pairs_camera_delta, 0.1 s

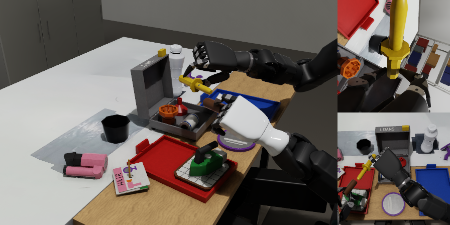R 45 -89 970, -88 44 15, -42 -61 -67, 18, tips 21 72 204, 16 113 201, 3 68 134, -20 76 137, -43 84 138. L 115 -13 853, -55 -28 79, -52 -62 -59, 21, tips 6 90 184, 10 134 180, 20 97 133, 42 104 129, 65 111 125. Camera 578, 1 -88 -48

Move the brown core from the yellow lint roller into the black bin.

R: position x=+15 y=-14 z=+26 rotation rx=+0.4 ry=+0.5 rz=-0.1 grip=-10 thumb thumb_x=+0 thumb_y=+0 thumb_z=+0 index index_x=+0 index_y=+0 index_z=+0 | L: position x=-30 y=-4 z=+19 rotation rx=-5.6 ry=+0.3 rz=-1.5 grip=-11 thumb thumb_x=+0 thumb_y=+0 thumb_z=+0 index index_x=+0 index_y=+1 index_z=+0
